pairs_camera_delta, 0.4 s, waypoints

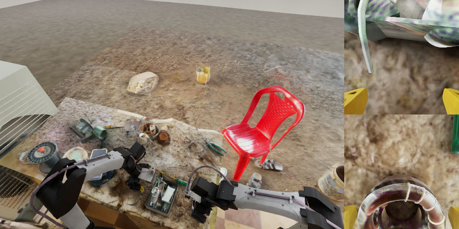R 125 415 722, -26 58 77, 45 -63 63, 91. L -139 347 803, 38 74 56, -30 67 -68, 75. Camera 851, 2 -70 -71

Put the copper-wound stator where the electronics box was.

R: position x=+9 y=+19 z=+11 rotation rx=-1.3 ry=+1.9 rz=-1.9 grip=+1 | L: grip=+1
